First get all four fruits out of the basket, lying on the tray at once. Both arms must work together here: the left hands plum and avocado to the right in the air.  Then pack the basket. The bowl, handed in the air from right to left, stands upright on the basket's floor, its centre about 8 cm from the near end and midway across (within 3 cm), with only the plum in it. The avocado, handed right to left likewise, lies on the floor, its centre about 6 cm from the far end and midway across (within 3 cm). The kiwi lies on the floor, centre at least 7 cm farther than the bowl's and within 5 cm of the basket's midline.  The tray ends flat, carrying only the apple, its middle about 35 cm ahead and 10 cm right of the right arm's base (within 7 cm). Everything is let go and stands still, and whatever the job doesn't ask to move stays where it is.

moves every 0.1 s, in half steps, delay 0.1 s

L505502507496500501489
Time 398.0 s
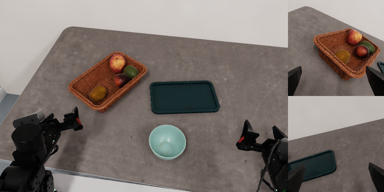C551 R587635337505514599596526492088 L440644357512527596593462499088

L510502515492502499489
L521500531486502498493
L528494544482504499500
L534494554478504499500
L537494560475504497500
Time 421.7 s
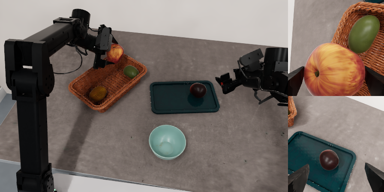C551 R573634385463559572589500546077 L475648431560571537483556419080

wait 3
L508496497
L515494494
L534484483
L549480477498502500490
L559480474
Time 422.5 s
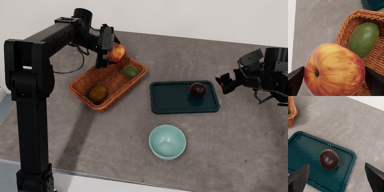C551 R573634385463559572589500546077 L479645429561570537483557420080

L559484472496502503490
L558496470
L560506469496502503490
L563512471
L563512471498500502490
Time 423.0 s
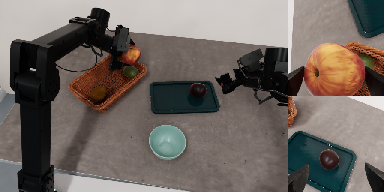C551 R573634385463559572589500546077 L494643421562571533479555419080

L563512471500500502490
L563510473500500502490
L561512475500500502490
L561512473498500502490
L559522474
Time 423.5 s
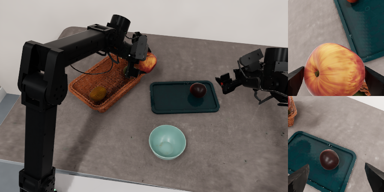C551 R573634385463559572589500546077 L509645414563572530476555420080

L557530476498500502490
L556542478
L552546479498500502490
L546550481
L539552487500500502490
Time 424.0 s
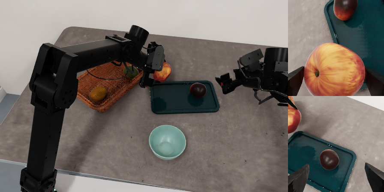C551 R573634385463559572589500546077 L523652407563572527474553419080

L522538495
L510534501
L505534503
L506540503
L504530501
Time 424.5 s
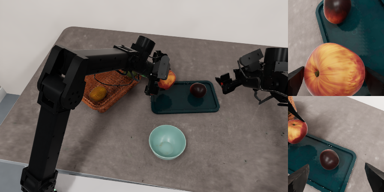C551 R573634385463559572589500546077 L527660405564572527474553420080

L502524502
L501522504
L501524504
L500524502
L500520502
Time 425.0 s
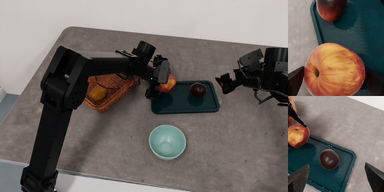C551 R573634385463559572589500546077 L527665405564572527474553420080

L500520502
L501520504
L500516502500498502514
L500512502500498502509
L500508502500498502508
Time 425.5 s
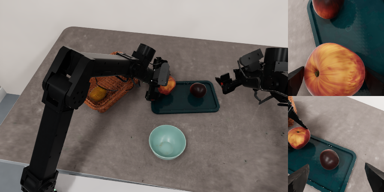C551 R573634385463559572589500546077 L527667405564572527474553420083

L500508502
L500508502
L500508502
L498506502
hold
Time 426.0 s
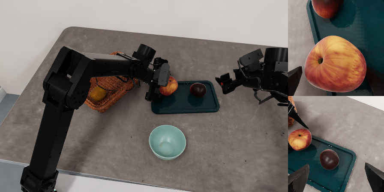C551 R573634385463559572589500546077 L527668405563572527474553420087

hold
hold
hold
hold
hold
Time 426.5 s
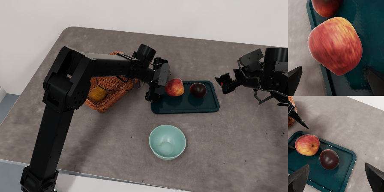C551 R573634385463559572589500546077 L527668405563573528474553420087

hold
hold
L497494494
L493486491
L479464479
L470442472
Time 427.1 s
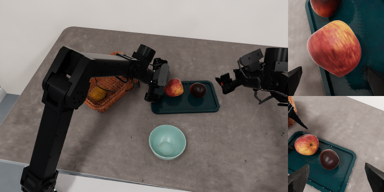C551 R573634385463559572589500546077 L526667404563573527474553419087

L460430477502502500476
L455430482500506500476
L451442495500510502485
L448452505500514502500
L446464518502518502500
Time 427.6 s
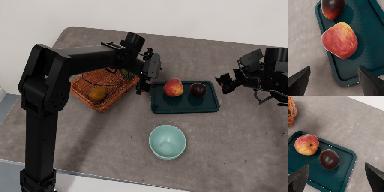C551 R573634385463559572589500546077 L517653402563573527472554420064

L444472520502520502500
L443484522504520501500
L440498520502522502500
L439502523502522502500
L439500523502522502500
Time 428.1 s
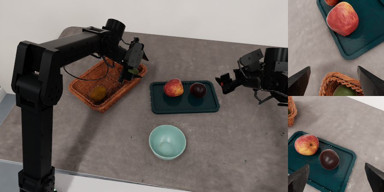C551 R573634385463559572589500546077 L503648409565573522462556426064

L441500522502522502500
L440504520502522502500
L446514516502522502500
L453518513500520500500
L468516504500516500500
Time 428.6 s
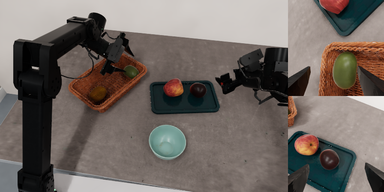C551 R573634385463559572589500546077 L489649417566574516452557434064

L476514501500512498500
L482514501500510498500
L482514502498508498500
L486512500498506498500
L490508497498506498500
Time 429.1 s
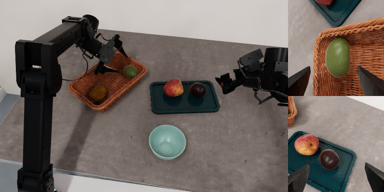C551 R573634385463559572589500546077 L483653419566574512447557438064

L494506497498506498500
L492506497
L490508497498504498500
L490508497500504498500
L493506495
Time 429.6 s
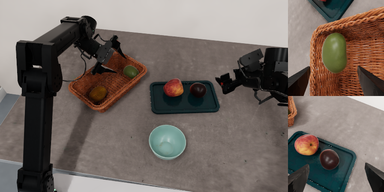C551 R573634385463559572589500546077 L481655420566574511445557439064

L499502494
L501500494
L501500494
L501500494
L501500494
L501500494
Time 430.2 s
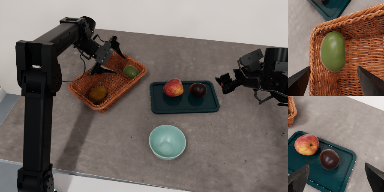C551 R573634385463559572589500546077 L480655420567574510445558440064

L499500496
hold
hold
hold
hold
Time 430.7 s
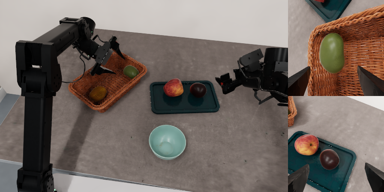C551 R573634385463559572589500546077 L480655420567574509445558440064

L506508503
L511514505500500498500
L524530511500498498500
L536542513501496496500
L542548512
L544546512
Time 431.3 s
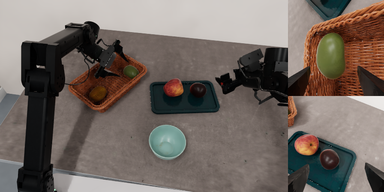C551 R573634385463559572589500546077 L484661421568573510446559439064

L538536513
L532532510
L519522507
L511514509
L505508505500498502460
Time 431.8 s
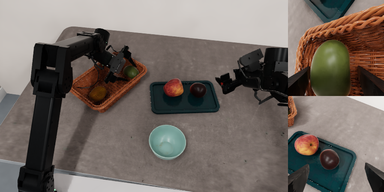C551 R573634385463559572589500546077 L492668422569572510447560440064

L501506504500498502460
L498506502501498504460
L498506500499498504460
L498506500499498504460
L498506500499498504460
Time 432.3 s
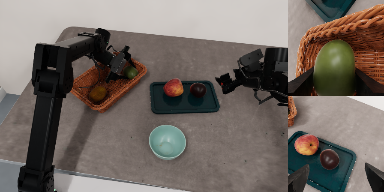C551 R573634385463559572589500546077 L492669423569571510447560440048

L498490500
L498476498
L494436487
L493400479
L491392479
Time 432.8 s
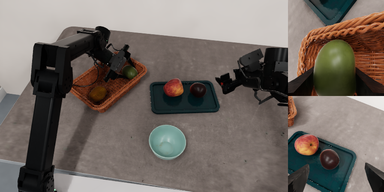C551 R573634385463559572589500546077 L491664421567574510446557438048

L491414481
L494456487
L499480494
L502488500
L502488502
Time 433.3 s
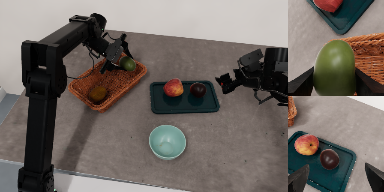C551 R573634385463559572589500546077 L490652419567574510446557438048

L502488502
L502488502
L502490500
L502490500
L500492500
L500496500
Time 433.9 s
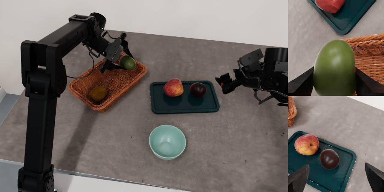C551 R573634385463559572589500546077 L490650419568573510447558438048

hold
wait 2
R492502501501498504500 L507496495502500498490
R486504502499498506500 L513492490503500495490
R468508502498494512500 L532484481507498491490
R454512502497490519500 L547478473511498488490
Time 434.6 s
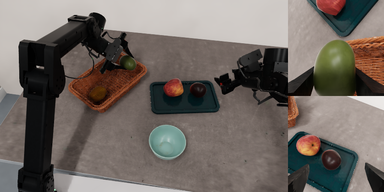C551 R572634385460558571588502547077 L491649417569572511448560439048

R442516504495488525500 L558478468514496484490
R438516505496486529500 L562480467514496482490
R436514505496486529500 L564486469514494482490
R434512505494486529500 L566488467516494482490
R434512505494486529500 L566490467516494482490
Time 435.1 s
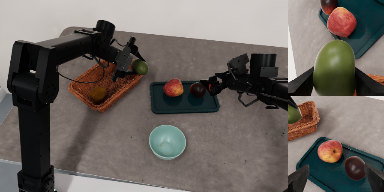C551 R558638386443552564581520555077 L504646407576562518456571445048

R436514503494486529500 L563490471518492481490
R438512503496486527500 L559492474516492484490
R444510504497488525500 L552494479516492484490
R458506504497492521500 L539494487512492488490
R468504504498494516500 L531498492511492490490
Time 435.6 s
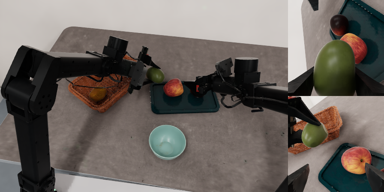C551 R544642386427541555569538562077 L517646398583550525466581451048

R474504504498494512500 L525498494509492491490
R476506501497494510500 L523502495507494493490
R480504501499496508500 L518500498507494493490
R484502502499496506500 L516500500505494495490
R488502502 L512502500503494495490
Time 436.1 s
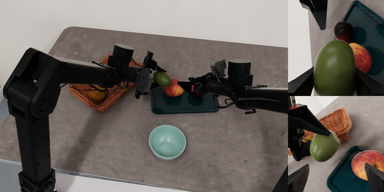C551 R539643387422535552562545564077 L523646395585544529472585455048

R488504502499498506500 L512502500505494495490
R486502502501498506500 L510506499504494497490
R486504502499498506500 L512506498504496497490
R492504501 L508504503
R496502501 L505504505
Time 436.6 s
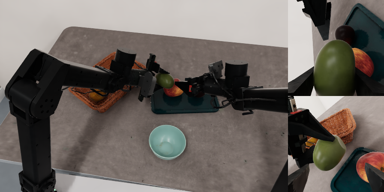C551 R536644387420533550560547565077 L525647393586541531474586456048

L501502506
L501502506
L501502506
L501502506
L501502504
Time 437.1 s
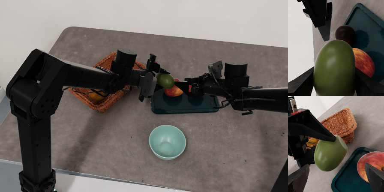C551 R536644387420533550559548564077 L525647394586541531475587457048

hold
hold
hold
R492502501
R486502504
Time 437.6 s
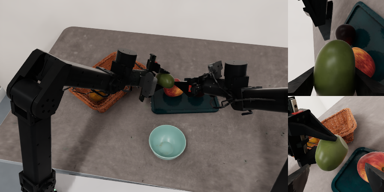C551 R536644387419532550559548565077 L525647394585541532475587457048

R471504508
R461504513
R460506518
R470506518
R480506517
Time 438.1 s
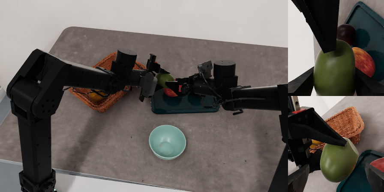C551 R528645389419532548558549565077 L525647394585541532475587457048

R484504516
R486504516
R488504514
R489506512
R493504511
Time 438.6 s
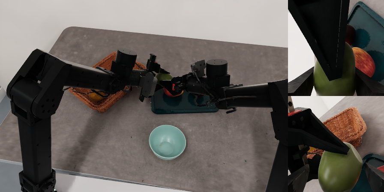C551 R524647391419532549558549565077 L525647394585541532475587457048

R493504511
R493502511
R495502509502502500460
R499500506502502500460
R496496499502498502460
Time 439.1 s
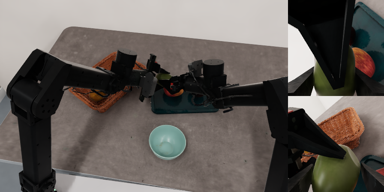C551 R523648393420533550560548564064 L525647394586541532475587457048

R495494497502496502460
R495494497502496502460
R495494497500496502460
R495496497
R495496497
R495496497
R495496497
R495496497
R495496497
R495496497
R495496497
R495496497
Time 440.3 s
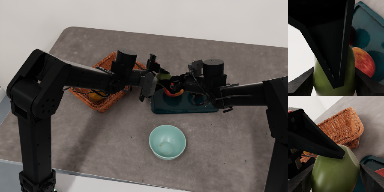C551 R523648393420533550560548564061 L525647394585541532475587456048

R495496497
R497498496
R497498496
R497498496
R497498496
R497498496
R498498498 L500502500500500500540
R497498496 L500502500500500500540
L500500500500500500535
R524514525501518492490 L500498500502500500516
R526518527501520490490
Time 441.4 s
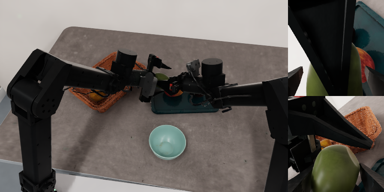C551 R519645390414529543552550569061 L525648394585541532475587457086

R519516520499516492490
R514514512499510494490
R507508505
R505506503
R502504502
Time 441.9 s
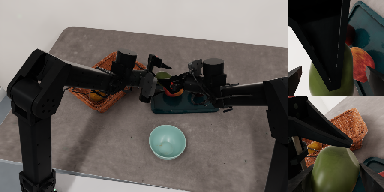C551 R522647393419532549559548565061 L525648394585541533475587457087

L495496497
L489494495
L477488491
L464484489
R507498495 L455478484
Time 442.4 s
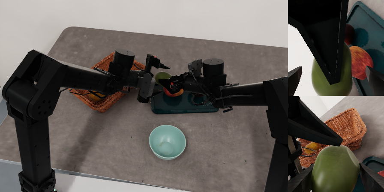C551 R522647393419532549559548565061 L523646393585541533475587457087

R515494492 L451478481
R534492485504500499490 L449482483494500503482
R548488481508500499490 L447488485491500505482
R558500482513498494490 L446500491486498512489
R563506489521498491490 L445510498482496519500
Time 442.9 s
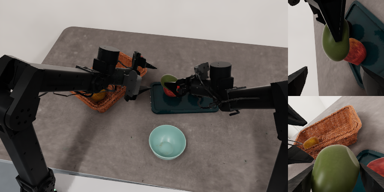C551 R529648390420533551561546565061 L511641390584543534474586455071

R566514493525498488490 L446516502479496523500
R568514495525498488490 L444516504477494525500
R566512493527498488490 L442520506475492526500
R566514493527498488490 L442520504476492528500
R564516493527496488490 L440522504474494528500
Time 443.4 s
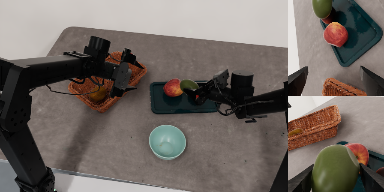C551 R547653388425533557566530569061 L499643392573561530463572441070

R566518495524496487490 L440524502474494528500
R566520493524498487490 L440524502474492528500
R566520493525498488490 L442522502474492528500
R559522492523496489490 L440520502473492526500
R553524493521496489490 L439522500473494526500
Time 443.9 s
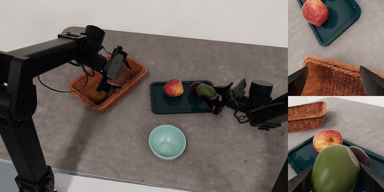C551 R564659387429530564569511572061 L486647395557580522454552428070

R533534493517496492490 L439520498473494526500
R520544495512496496490 L441520498473494526500
R504542497506496499490 L439518498473492526500
R500536498 L439520498474492528500
R496520499 L443516498475494526500
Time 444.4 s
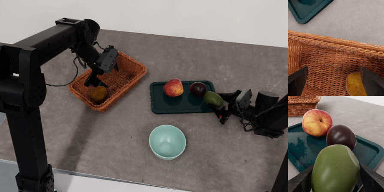C551 R571670386430529566569502572061 L473650397538592510451529418070

R496510499 L451514495477494521500
R496506499 L461512493480496517500
R498504498 L476508489485498510500
R498504498498500502522 L481506491489498508500
R498504498498500500522 L479506493489498508500
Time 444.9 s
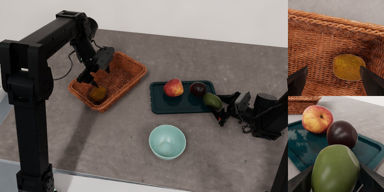C551 R571672386429527565568500573062 L465653399525597500451513414070

R498504498498500500519 L477506495489498508500
L479508493487498508500
L483506492489498508500
L483506492489498508500
L481504493489498508500
